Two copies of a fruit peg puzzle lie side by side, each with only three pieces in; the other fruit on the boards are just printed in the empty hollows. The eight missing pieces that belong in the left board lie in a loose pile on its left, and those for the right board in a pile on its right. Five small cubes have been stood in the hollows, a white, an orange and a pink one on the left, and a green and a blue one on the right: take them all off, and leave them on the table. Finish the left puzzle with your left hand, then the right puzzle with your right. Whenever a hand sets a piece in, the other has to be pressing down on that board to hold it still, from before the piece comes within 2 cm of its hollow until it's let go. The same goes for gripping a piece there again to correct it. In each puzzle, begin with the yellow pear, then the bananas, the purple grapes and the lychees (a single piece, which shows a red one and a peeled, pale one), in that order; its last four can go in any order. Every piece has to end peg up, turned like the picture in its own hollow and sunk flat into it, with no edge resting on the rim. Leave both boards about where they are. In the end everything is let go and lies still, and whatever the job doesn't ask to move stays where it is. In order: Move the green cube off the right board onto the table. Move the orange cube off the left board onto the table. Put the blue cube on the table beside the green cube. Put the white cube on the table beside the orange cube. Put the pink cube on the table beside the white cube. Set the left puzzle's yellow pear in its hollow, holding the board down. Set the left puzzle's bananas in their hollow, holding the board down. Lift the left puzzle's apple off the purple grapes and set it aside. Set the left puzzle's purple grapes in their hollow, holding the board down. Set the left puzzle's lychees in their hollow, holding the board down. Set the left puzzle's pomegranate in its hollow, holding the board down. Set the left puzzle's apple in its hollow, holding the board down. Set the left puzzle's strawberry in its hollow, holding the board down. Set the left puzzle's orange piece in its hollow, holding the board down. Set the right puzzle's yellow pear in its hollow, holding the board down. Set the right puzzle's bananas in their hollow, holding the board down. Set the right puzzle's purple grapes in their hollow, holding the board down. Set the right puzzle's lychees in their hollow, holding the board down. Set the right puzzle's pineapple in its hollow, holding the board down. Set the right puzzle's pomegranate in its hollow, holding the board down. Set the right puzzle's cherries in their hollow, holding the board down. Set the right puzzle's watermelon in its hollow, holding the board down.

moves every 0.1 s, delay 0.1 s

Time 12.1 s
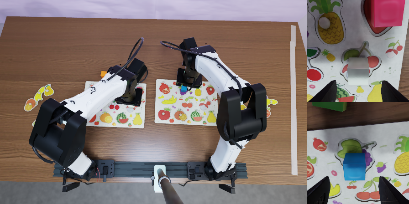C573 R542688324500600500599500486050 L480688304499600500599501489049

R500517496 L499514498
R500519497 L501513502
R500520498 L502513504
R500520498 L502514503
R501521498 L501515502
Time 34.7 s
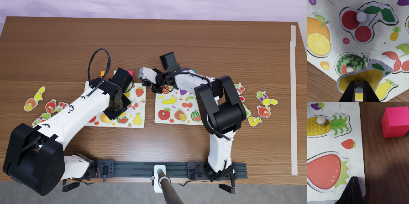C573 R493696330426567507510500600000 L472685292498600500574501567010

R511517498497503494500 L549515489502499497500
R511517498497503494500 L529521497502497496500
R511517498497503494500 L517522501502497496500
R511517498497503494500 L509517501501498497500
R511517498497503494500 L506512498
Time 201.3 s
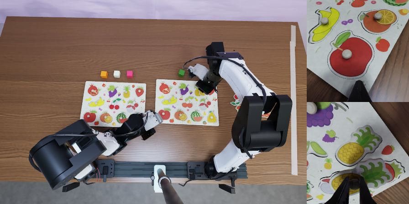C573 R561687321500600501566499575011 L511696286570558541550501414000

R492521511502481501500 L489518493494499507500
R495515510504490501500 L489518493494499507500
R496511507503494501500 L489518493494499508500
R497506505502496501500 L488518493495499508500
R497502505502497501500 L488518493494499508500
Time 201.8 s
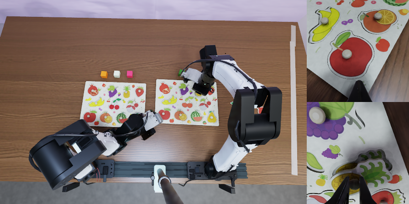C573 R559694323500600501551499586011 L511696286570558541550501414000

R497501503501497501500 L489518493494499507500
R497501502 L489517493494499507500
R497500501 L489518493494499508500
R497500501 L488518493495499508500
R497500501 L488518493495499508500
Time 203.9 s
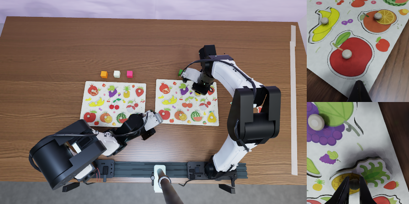C573 R558695324499600503548498588011 L511696286570558541550501414000

L488518493495499508500
L488518493495499508500
R500502499499500500500 L489517493494499507500
R500505498 L489518493494499507500
R500506497498500500500 L489518493494499507500
R501506497 L488518493495499508500
R500505497 L488518493495499508500
R500503497 L488518493495499508500
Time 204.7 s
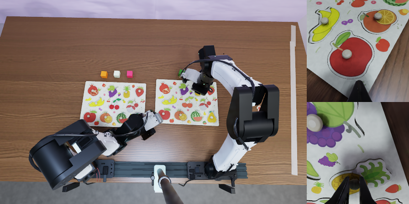C573 R558696324499600501548499588011 L511696286570558541550501414000

R500502498 L489518493494499507500
R500502497 L489518493494499507500
R500502497 L489517493494499507500
R500502497 L488518493494499508500
R500502497 L488518493495499508500
R500502497 L488518493495499508500
R500502497 L488518493494499508500
R501502497 L489518493494499507500
R501501497 L489518493494499507500
R501501497 L489518493494499507500
R501501497 L488518493494499508500
R501501497498500500514 L488518493495499508500
R501501497498500500514 L488518493495499508500
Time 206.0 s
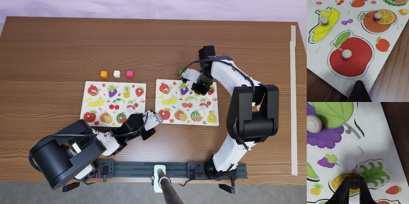C573 R558696324499600501548499588012 L511696286570558541550501414000

R501501498498500500510 L488518493494499508500
L489518493494499507500
L489518493494499507500
L489518493494499507500
R500492500 L488518493495499508500
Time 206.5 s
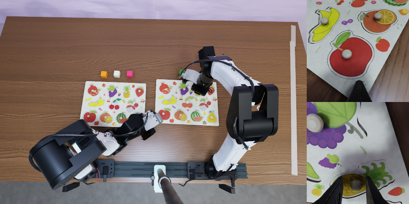C573 R558697323499600500548500588024 L511696286570558541550501414000

R500486500 L488517494495499508500
R504470500500501500500 L488518493495499508500
R507455502502502500500 L489518493494499507500
R525457496503509499507 L489518493494499507500
R544461490504515499507 L489518493494499507500
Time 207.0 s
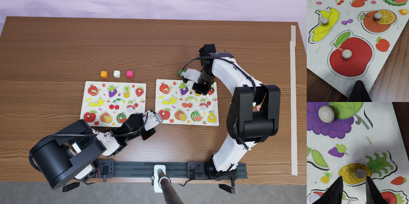C573 R559692322499600496549504587026 L511696286570558541550501414000

R567474480503523498500 L489518493495499508500
R579485472502528498500 L488518493495499508500
R584492468501531498500 L488518493494499508500
R585492470502532497500 L489518493494499507500
R586491473503532496500 L489518493494499507500
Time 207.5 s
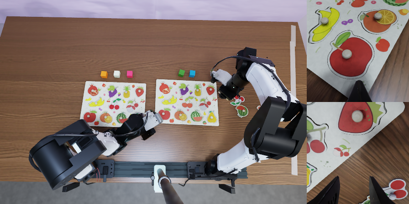C573 R587686312498600497576504565031 L511696286570558541550501414000

R586490473504532495500 L489518493494499508500
R586490474504531494500 L489518493495499508500
R587490477503530494500 L488518493494499508500
R575497484502524494500 L489517493494499507500
R562504486501520495500 L489518493494499507500
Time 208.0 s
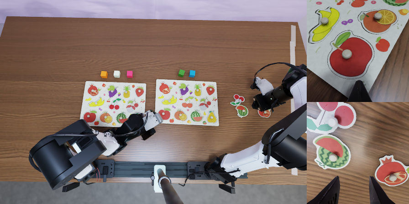C573 R622685299499600500596501527031 L511696286570558541550501414000

R537511491500512496500 L489518493494499508500
R523513498501507496500 L488518493494499508500
R515509504502503495500 L488518493494499508500
R512506504502502495500 L489518493495499507500
R508504503501502496500 L488518493494499508500
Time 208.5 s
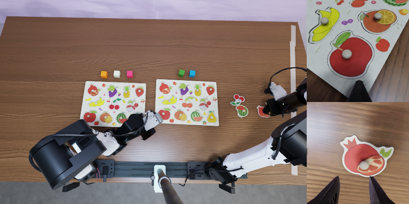C573 R633690296500600500599500515031 L511696286570558541550501414000

R506503502500502496500 L488518493494499508500
R506502501500502497500 L489518493494499508500
R505501500500502497500 L488518493494499508500
R506501500500502497500 L488518493494499508500
R505501500500502497500 L489518493494499508500
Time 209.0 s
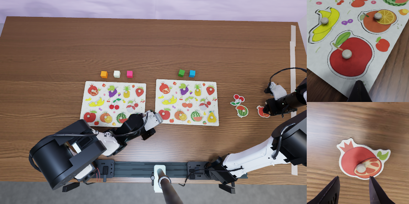C573 R633690296500600501599499515031 L511696286570558541550501414000

R505501500500502497500 L489518493494499507500
R503500500 L489518493495499507500
R502499500 L488518493494499508500
L488518493494499508500
L488518493494499508500
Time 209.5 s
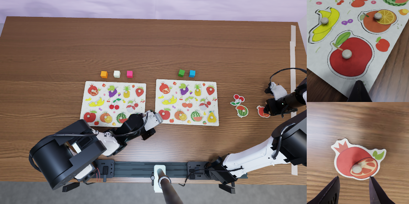C573 R635691296503600500599497513031 L511696286570558541550501414000

L489518493494499508500
L489518493494499508500
R500503499500500502500 L489518493494499507500
R501507499 L489518493494499507500
R501511499500499503500 L488518493494499508500
R501515499500499503500 L488518493495499508500
R500516500 L488518493495499508500
R500515501 L488518493494499508500
R500511503 L489518493494499507500
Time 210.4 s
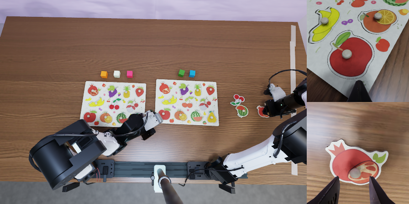C573 R635694295502600499599498512031 L511696286570558541550501414000

R501509503 L489518493494499507500
R500506503 L489518493494499507500
R499505502 L488518493495499508500
R499504502 L488518493495499508500
R499504501 L488518493494499508500
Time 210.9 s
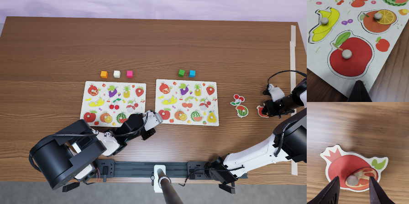C573 R636696296502600500599498512031 L511696286570558541550501414000

R498504501 L489518493494499507500
R498503501 L489518493494499507500
R498503501 L488518493494499508500
L488518493494499508500
L488518493495499508500
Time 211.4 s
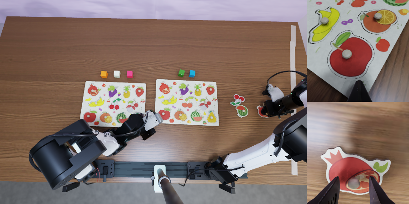C573 R635697296501600500599499513031 L511696286570558541550501414000

L488518493495499508500
L488518493494499508500
R501500500500500500477 L489518493494499507500
R501500500500500500477 L489518493494499507500
R501500500500501500488 L489518493494499507500
